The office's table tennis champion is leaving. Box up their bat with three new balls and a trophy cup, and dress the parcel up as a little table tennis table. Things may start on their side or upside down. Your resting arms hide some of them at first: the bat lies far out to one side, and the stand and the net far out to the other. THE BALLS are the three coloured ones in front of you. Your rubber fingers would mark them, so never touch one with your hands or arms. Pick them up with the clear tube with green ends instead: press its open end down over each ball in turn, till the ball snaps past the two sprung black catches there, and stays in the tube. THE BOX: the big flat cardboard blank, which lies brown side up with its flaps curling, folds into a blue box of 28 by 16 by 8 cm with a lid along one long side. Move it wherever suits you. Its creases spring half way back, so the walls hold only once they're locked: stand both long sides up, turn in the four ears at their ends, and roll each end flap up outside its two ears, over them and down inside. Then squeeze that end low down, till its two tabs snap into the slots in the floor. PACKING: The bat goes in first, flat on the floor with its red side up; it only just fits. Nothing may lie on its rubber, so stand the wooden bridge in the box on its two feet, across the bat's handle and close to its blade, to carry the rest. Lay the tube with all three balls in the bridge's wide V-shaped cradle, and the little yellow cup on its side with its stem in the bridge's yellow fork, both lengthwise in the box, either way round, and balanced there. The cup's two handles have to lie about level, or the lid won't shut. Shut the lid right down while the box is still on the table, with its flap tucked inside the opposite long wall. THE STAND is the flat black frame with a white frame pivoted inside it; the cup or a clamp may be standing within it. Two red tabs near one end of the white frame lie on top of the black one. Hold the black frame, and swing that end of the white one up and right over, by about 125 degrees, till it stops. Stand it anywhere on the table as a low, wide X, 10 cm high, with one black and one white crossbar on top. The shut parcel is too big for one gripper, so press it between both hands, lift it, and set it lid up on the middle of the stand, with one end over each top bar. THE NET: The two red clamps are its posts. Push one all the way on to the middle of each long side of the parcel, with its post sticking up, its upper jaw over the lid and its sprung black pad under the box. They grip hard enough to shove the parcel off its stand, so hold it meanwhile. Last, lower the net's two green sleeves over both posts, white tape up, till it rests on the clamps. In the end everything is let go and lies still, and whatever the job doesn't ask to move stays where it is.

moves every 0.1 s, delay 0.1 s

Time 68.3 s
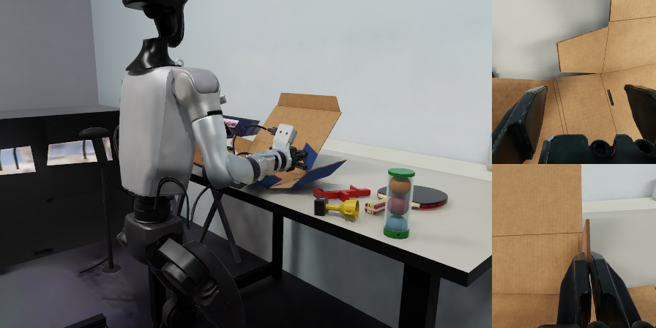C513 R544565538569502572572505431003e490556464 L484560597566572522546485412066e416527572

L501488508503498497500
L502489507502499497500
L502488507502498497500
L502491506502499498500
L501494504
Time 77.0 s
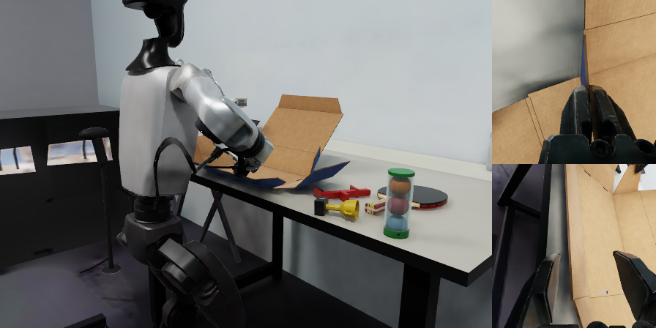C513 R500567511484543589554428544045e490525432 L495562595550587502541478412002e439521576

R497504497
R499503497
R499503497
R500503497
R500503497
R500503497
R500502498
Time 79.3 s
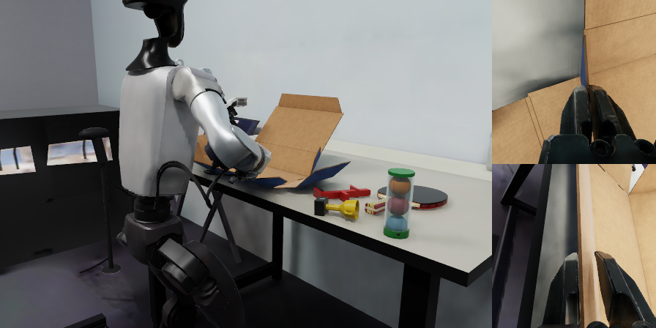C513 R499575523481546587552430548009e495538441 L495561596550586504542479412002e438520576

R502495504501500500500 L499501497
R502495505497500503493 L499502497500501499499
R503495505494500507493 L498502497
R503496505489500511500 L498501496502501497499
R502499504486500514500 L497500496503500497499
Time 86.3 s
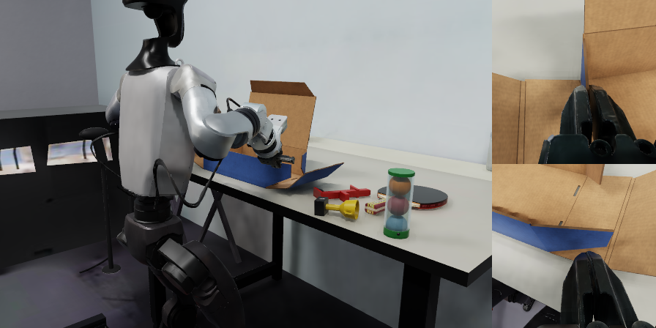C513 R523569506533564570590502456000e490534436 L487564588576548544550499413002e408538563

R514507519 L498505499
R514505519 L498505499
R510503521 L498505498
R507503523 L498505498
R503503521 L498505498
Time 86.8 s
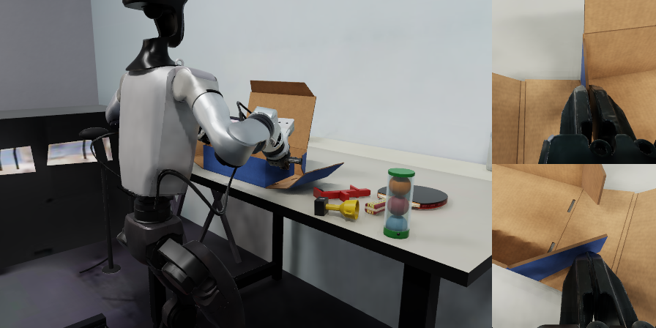C513 R528570515534564569589500455000e498538443 L487564588576548544550499414002e408538563

R501502519 L498505498
R500501511 L498505498
R500500506 L498505498
R496491492 L498505498
R491480483 L498505498
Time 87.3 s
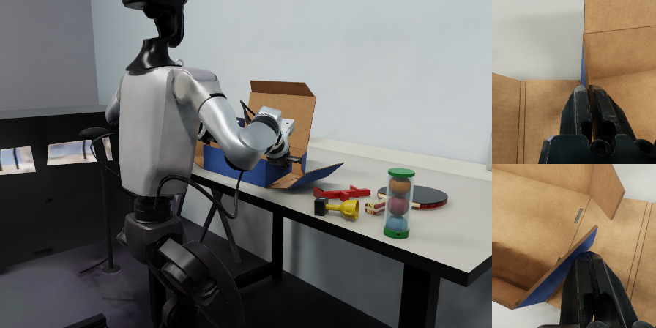C513 R527571517533566567589501455000e500538445 L487564588576548544550499414002e408538563

R497469476504503500500 L498505498
R506463475507505502500 L498505498
R520465476511509505500 L498505498
R529468478514512506500 L498505498
R527477485511511504500 L498505498
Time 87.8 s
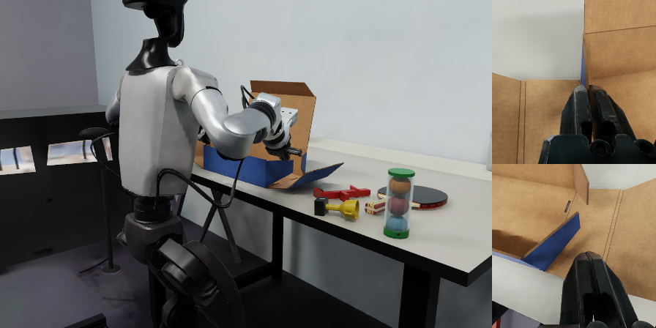C513 R531561506535563569583513445000e495533438 L487564588576548544550499414002e408538563

R529483483511511505500 L498505498
R530487480512512507500 L498505498
R526490482509511505500 L498505498
R527495481509511505500e496498497 L498505498
R529500479511512507500 L498505498
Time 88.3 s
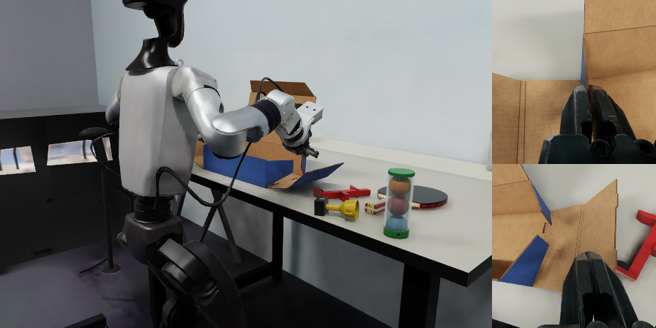C513 R539558499539558571573528438000e493532436 L487564588576548544550499414002e408538563

R526501481508511505500 L498505498
R524506483507510503500 L498505498
R520511486506508503500 L498505498
R520515486506508503500 L498505498
R513509491503505501500 L498505498
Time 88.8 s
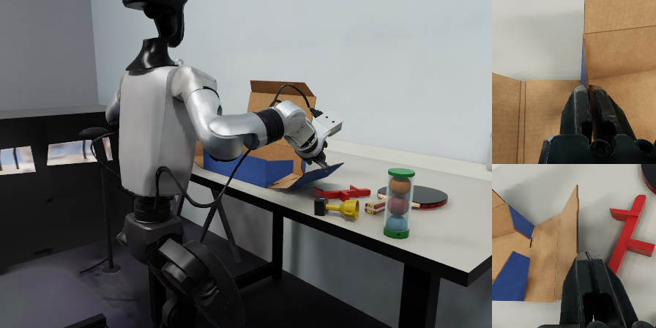C513 R547563493543554572561542433000e491533436 L487564588576547544550499414002e408538563

R507509496 L498505498
R504509499 L498505498
R503511500 L498505498
R503508500 L498505498
R503507500 L498505498
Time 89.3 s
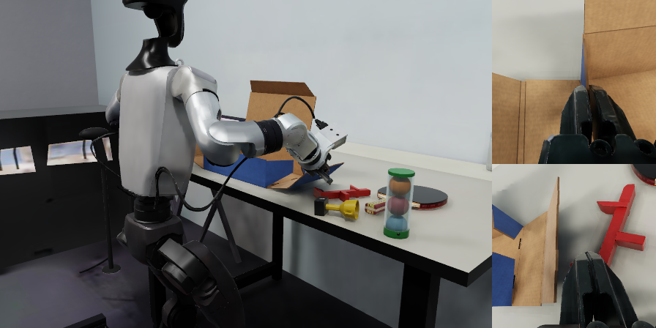C513 R547569492544554572559543432000e490536437 L487564588576547544550499414002e408538563

R503506500 L498505498
R503506500 L498505498
R503505501 L498505498
R503503501 L498505498
R503500500 L498505498
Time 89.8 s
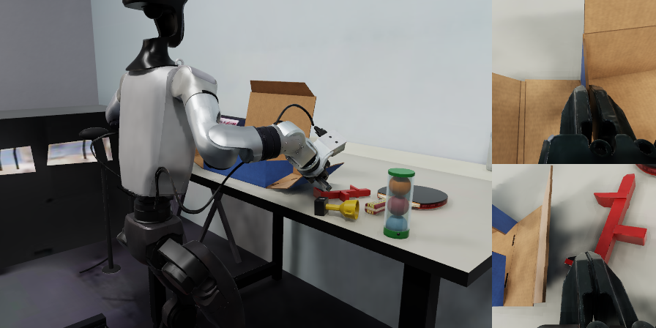C513 R547572492544554572559543432000e490537438 L487564588576547544550499414002e408538563

R504498500 L498505498
R504497500 L498505498
R503497500 L498505498
R503497500 L498505498
R503497500 L498505498
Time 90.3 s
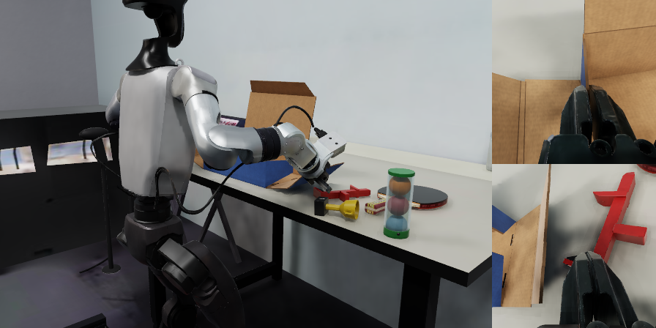C513 R548572492544554572559543431000e490538438 L487564588576547544550499414002e408538563

R503497500 L498505498
R501498500 L498505498
L498505498
L498505498
L498505498
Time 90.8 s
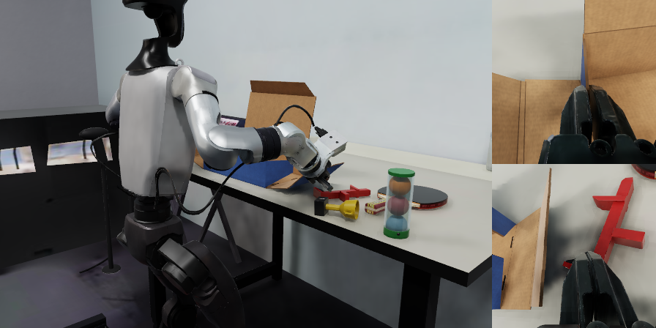C513 R548571492545553572559543432000e490538439 L487564588576547544550499414002e408538563

L498505498
L498505498
R500505509500499500500 L498505498
R500509519501498500500 L498505498
R496505524502498502500 L498505498
R492500521502500504500 L498505498
R487487519504500505500 L498505498
R483477520507499506500 L498505498
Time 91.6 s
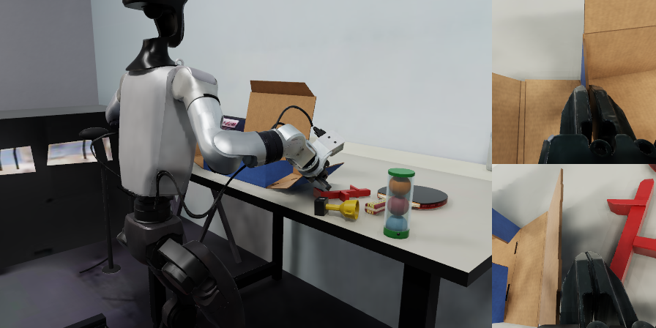C513 R547571500545552573559545432000e491541441 L487564588576547544550499414002e408538563

R482476518512499509514 L498505498
R482479517516499512506 L498505498
R482483516519499514500 L498505498
R483484516519500515500 L498505498
R484488515519500515508 L498505498
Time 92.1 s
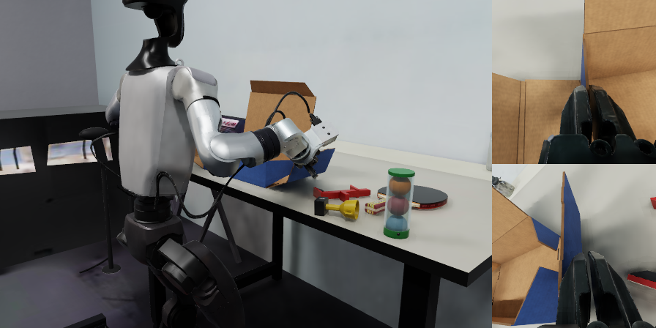C513 R540562508538540584548569446004e489544443 L487564588576547544550499414002e408538563

R484491514519500515508 L498505498
R485496512519500515517 L498505498
R486499510520500515513 L498505498
R487501510520500516520e487517514 L498505498
R486502511519500516514e486518516 L498505498
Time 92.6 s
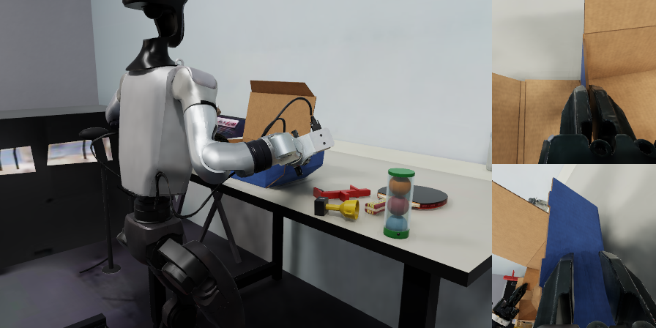C513 R535560513535522591530590467030e486548446 L487564588576547544550499414002e408538563

R489505512512495512524 L497505498499501503499
R492507513505491508517 L497506498498501504499
R493510514501488506525 L497506497497501504499
R492513515499487506517 L497506497497501504499
R493511518497487505511e520502516 L497505497498501504499
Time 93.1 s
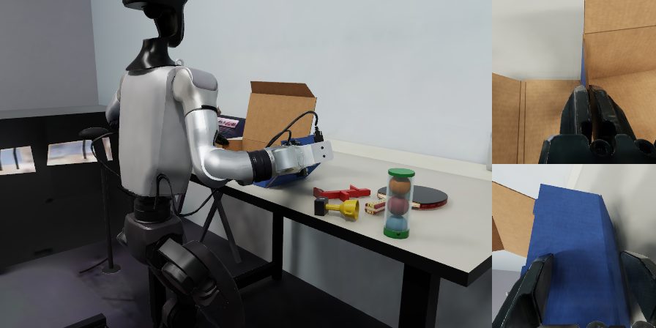C513 R534562517523519596524594476066e489551451 L486565588575549543551498414002e408538563

R494508520495487503500e521502519 L497505497498501504499
R493504521491489499500 L498505497498501503499
R492501520487491495500 L498505497499501503499
R488497521484493492493 L498505497498502503499
R485492523484493489493 L498505497498502503499
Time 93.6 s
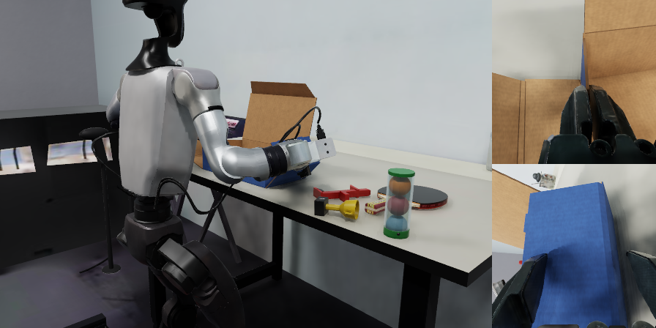C513 R533564525514535593532587462063e496551457 L486565588575551543551498414002e409537564

R485492523484495487495e507504517 L498504498497501504499
R485493524484496486500e506505520 L498504498497501505499
R484495523485496486500 L498505498496500505499
R484497521484496485500 L498505498496500505498
R485500519484497486500 L499504498496500504498
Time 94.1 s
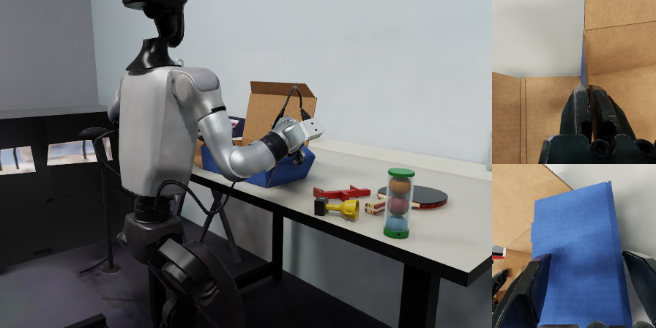C513 R530563531522553582548568444061e498552463 L486565588572555541551498414002e409536565

R486502518484497486500 L499504498496501504499
R488504513483496486495 L498504498497501503499
R491506510482496486495 L499504498498501502499
R493509506481496486492 L499503498
R495511505480497486494 L500503498
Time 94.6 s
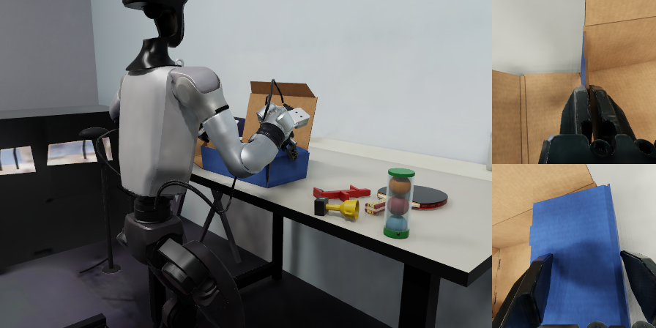C513 R528564535532566568560541431055e502551470 L485566588571559540550498414002e410535566

R497515503480497488490 L500502499
R497518502479497490493
R499520499480497493485 L501501499499500500514
R500521497481497496488 L501500499499500499505
R499517497485496500488 L502497500499499498513
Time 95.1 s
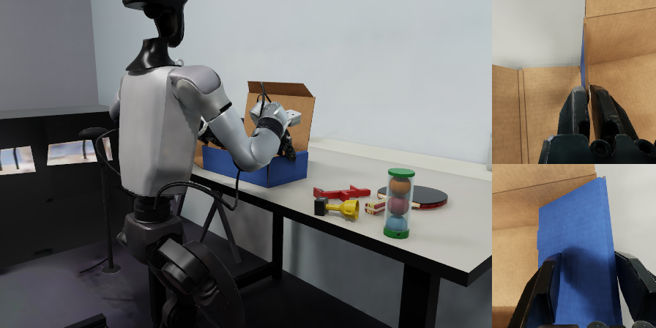C513 R530569534542577549565513425037e506549475 L485567587569561539550498413009e410535566

R498514498487496503493 L502497500500499498509
R498511498488497504491 L501495500500500498520
R498511498489497504494 L501494500500500498514
R498511497490498504492e497502514 L497483498500500498508
R498510496491498503494 L494472496
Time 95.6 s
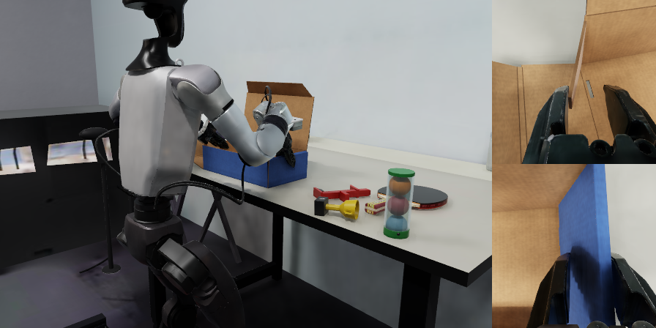C513 R530574532537586536566503425023e508547479 L482567586568564536549497413029e409533566

R499507498494498503491 L494461497502499496500
R500504498495497502493 L498459499503499494500
R500503500496498502500 L500465500503499494500
R499501501497497501492 L500471501503499494500
R498499501498498500493 L499474501503499495500
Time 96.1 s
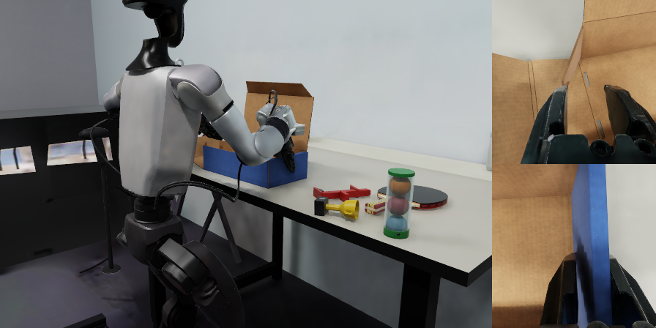C513 R531577531534588532566501425014e507547481 L479559583568564535549496413030e405527566

R498499501498498500495 L499477501503499495500
R498498502 L502480503504499495500
R498499502498498500487 L502481504504498495500
R498499501498498500487 L501482504504498495500
R498498502499498500491 L500481503503499495500e496499497
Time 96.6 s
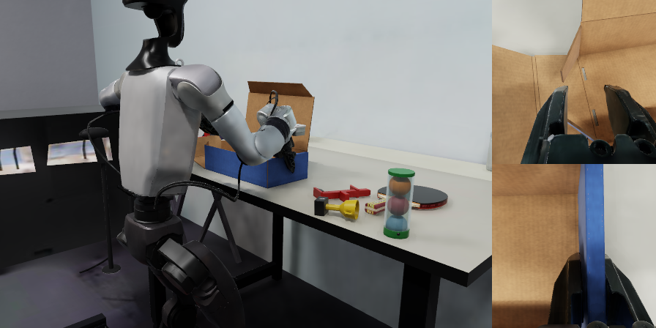C513 R531577530535588531566500425009e507547481 L477556582568564536549496413030e403525565

R498498502499498501492 L500481503503499495500
R498498501499498501492 L501481503503499495500
R498498501500498501492 L503485503503499495500
R498498500 L504486505504498495500
R499498500 L504488505503498496500
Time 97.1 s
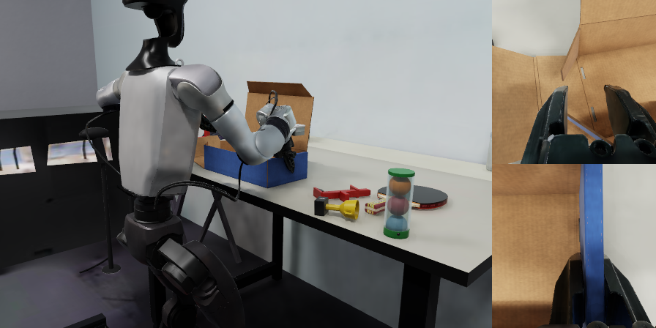C513 R531577530535588531567499426009e507547482 L475553581568564536549496413030e402524564

R499498501 L504489505503498496500
R499499501 L505489505503498496500
R499499500 L505489506503499496500
L504491505502499496500
L502494503
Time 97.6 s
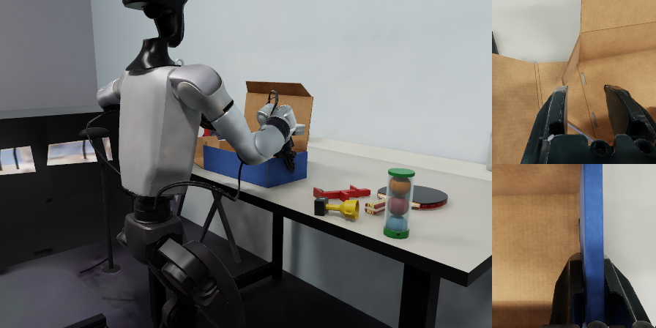C513 R531577531535588531567500426009e507547482 L476551582570561537550496413030e402524564

L501496503
hold
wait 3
R508500495 L500502498500503501492
R516500490 L500504496500506502492
R522500486500501500492 L500506494500508503487
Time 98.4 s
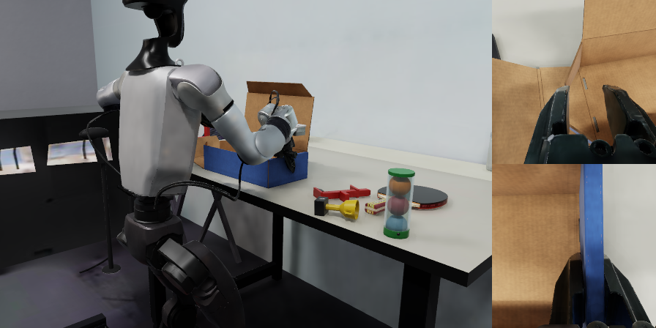C513 R534577529533589532568501427009e509545480 L477551582571561535547497412021e401524564

R524500485e514486483 L499506494500509503491
R524500486499502498492e513486485 L499507494500509503489
R522500488498503497492 L499506494500509503493
R511500497 L500511494500508503489
R510500496499502497492 L500515495500507503493
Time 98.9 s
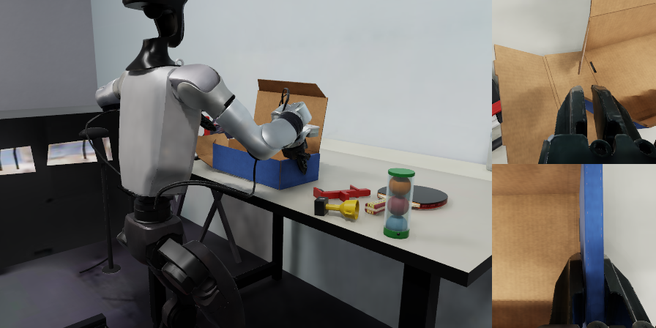C513 R539577526531589533568504426009e512542476 L477553580573562527536498407000e401525564

R508500495498502496492 L501527496500504503500
R508500495498502496492 L503535497
R508500495498502496492 L507535497
R507500496499502497492 L508533496
R503500499 L513524494
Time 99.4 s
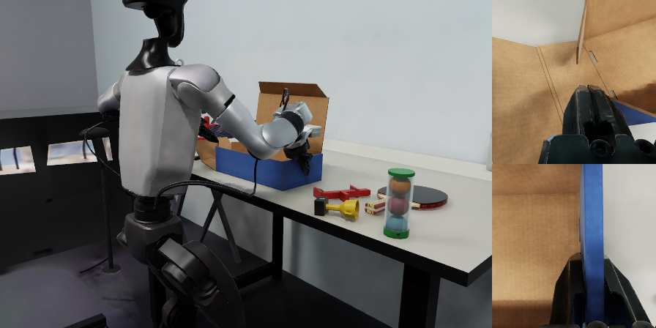C513 R541577524534589531567500426009e512542476 L481562579576560526533499406000e404531563

R503500499 L515521491498501505500
L510520491497501508500
L504519492497500508500
L488512490497500508500
L476504488497500508500
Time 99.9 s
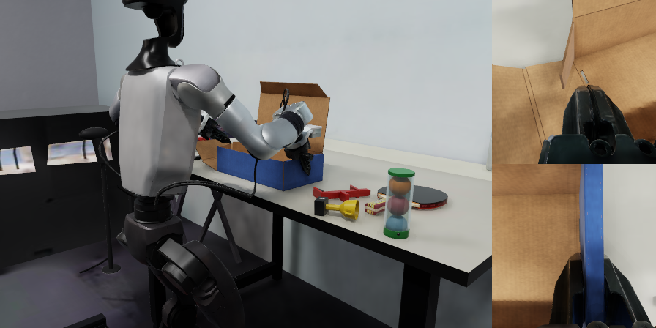C513 R541577524535588531566500425009e512542476 L488562579577558527534499406000e408534565

L466494489494499506500
L467485487491499502500
L480485491493500499500
L490475509494495492500
L486480519489491491500
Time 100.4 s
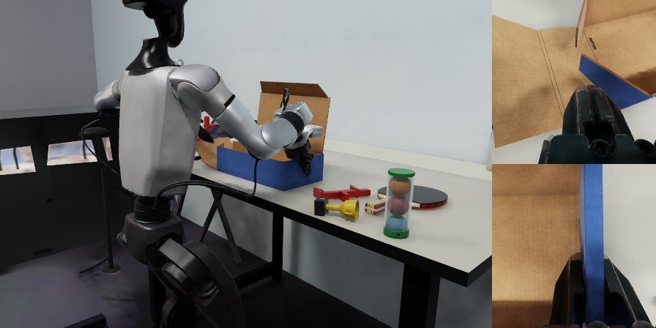C513 R541577524535588532566501425009e512542475 L474559578572565525540491409000e399527561

L486487517491492494500
L486487521491492493500
L483490523489491493500
L482493522489491494500
L484495524489491494500
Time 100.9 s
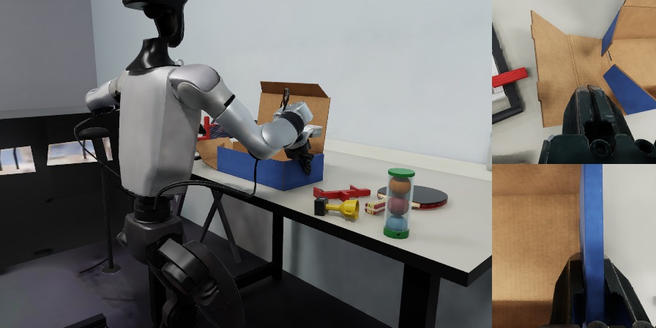C513 R541577524535588531566501425009e512542475 L466555588574562527551475418000e395526558

L483499529488491494500
L483502528489491495500e503506501
L488509526490492495500e507510504
L493514523492493496500
L494520520492494498500
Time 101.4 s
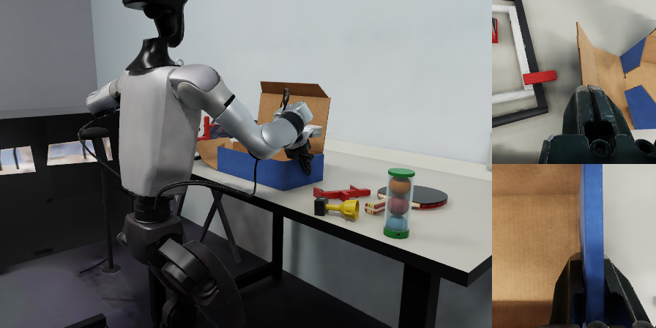C513 R541577524535588531566500425009e512542475 L462556600576559528557461428000e396528558

L496516512493496499500
L498515505496499499500
L500515499
L502514498e503512497
L503511497e503511498
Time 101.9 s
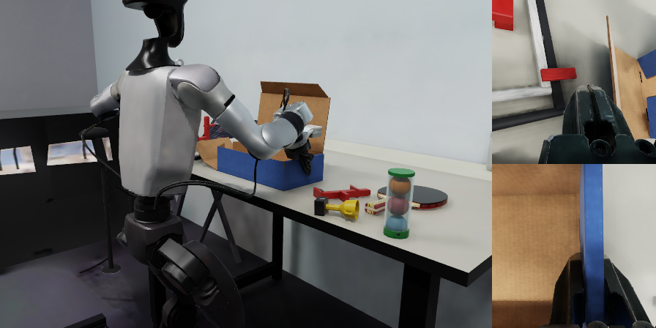C513 R541577524535588531566500425009e512542475 L460563603575560527559456432000e398530559

L502510497
L501510496
L502509497
L503508497
L503506498
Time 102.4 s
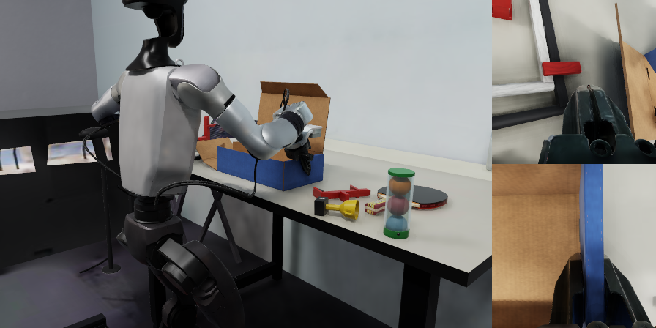C513 R541577524535588531566500425009e512542476 L460568603575561527560457432000e399533558

L503503498
L503500498
L503499497
L503499497
L503499498
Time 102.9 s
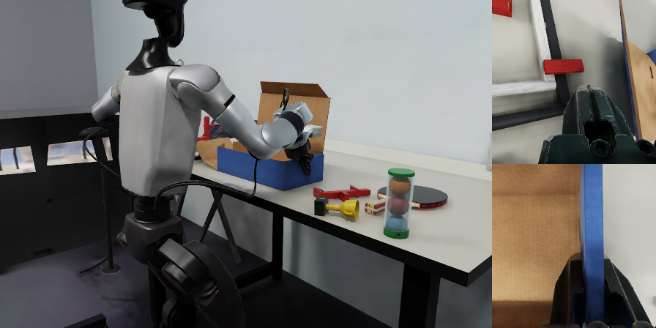C513 R541577524535588531566500425009e512542476 L461568602575561527559457432000e399534558

L502499498
L501500499
hold
hold
hold
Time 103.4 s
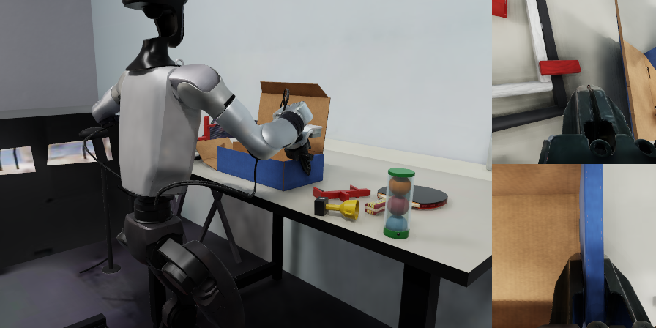C513 R541577524535588531566500425009e512542476 L461568602575560526559456432000e400535558

L509506497
L519511495
L523503491499499499500
L520493488498499498500
L516482484495499494514
L515476482493500491505
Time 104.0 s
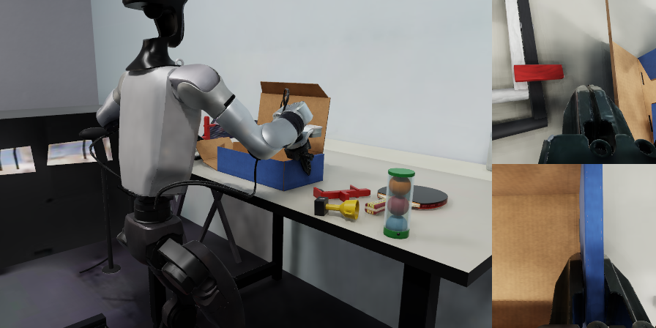C513 R541577524535588531566500425009e512542476 L470567598578558525558451435005e402539558

L513476483491499486500
L511480483488498483500
L510483483486497481506e503519486
L510482485486497481507e506521485
L509488484486497482513
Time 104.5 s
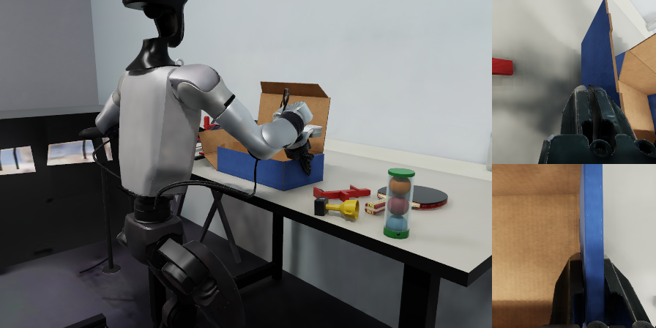C513 R541577524535588531566500425009e512542476 L474560591589540520545426450006e403544553

L508492485487497483511
L508496485486497483518
L508498485486497482514
L509501486487498485522e512518482
L509504486487500487515e514517485
